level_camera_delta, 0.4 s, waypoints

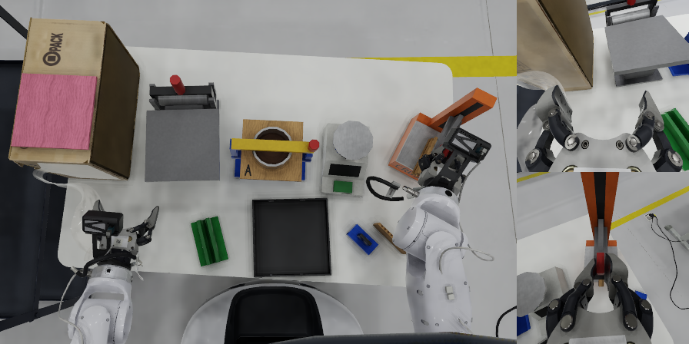R 394 797 179, 42 50 75, 87 0 -49, 13. L -283 850 73, 5 35 93, 99 9 -8, 115. Camera 983, 0 99 17, 100 0 0

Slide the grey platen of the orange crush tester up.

R500447501501500500487 L497487505498500502500
